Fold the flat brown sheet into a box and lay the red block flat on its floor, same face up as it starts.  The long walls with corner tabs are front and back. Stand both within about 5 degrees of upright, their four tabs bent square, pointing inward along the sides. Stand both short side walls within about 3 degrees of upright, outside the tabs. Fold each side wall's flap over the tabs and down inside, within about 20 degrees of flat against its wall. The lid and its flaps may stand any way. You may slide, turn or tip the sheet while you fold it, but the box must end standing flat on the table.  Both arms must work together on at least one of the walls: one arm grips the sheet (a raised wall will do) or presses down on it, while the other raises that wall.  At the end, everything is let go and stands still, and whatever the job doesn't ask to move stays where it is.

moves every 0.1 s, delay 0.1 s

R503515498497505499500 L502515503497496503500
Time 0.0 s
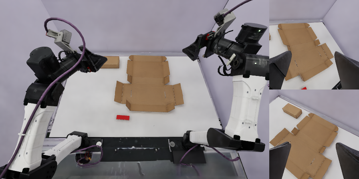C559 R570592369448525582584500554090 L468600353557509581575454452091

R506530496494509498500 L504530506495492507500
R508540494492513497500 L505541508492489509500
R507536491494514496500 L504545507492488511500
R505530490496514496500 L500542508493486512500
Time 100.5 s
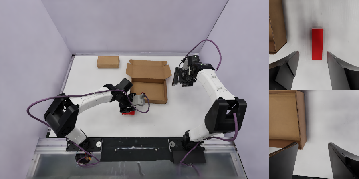C559 R579675370491590543599513494059 L499696334549587497495500400059

L505513504503499496500
L503515502501499498500
L500519499
L498518497
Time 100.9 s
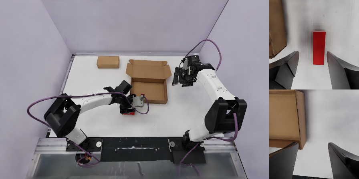C559 R579675370491590543599513494059 L499700335551586500496502400060

L498515497499500501500
L499512498
L500512499
L499512498
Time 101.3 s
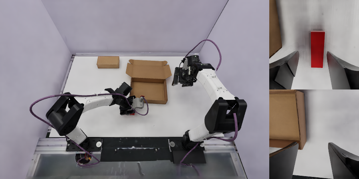C559 R579675370491590543599513494059 L499704334550587499496501400060

L498512498
L498512498499500501500
L499509499
L499507499
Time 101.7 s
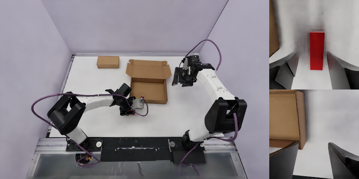C559 R579675370491590543599513494059 L499706334550587498496501400060

L499504499
L500503499
L500503499
L499503499
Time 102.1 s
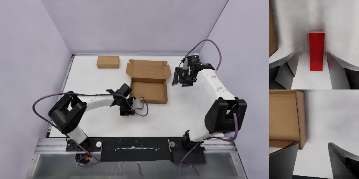C559 R579675370491590543599513494059 L499707334549587498496500400060

L499503499
L499502499
hold
hold
